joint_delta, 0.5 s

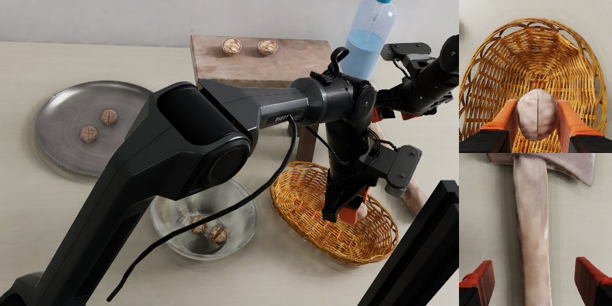R joints -9 110 -72 7 36 -11, 438 -281 91, 42 7 -91, 16 -99 -1, 66. L joints -58 123 -100 -20 60 78, 207 -137 93, -10 -33 -94, -80 59 -13, 31. Camera -263 201 704, 68 -18 -71, -11 -98 14

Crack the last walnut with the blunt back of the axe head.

R500500500500500500501 L546345692576231200494
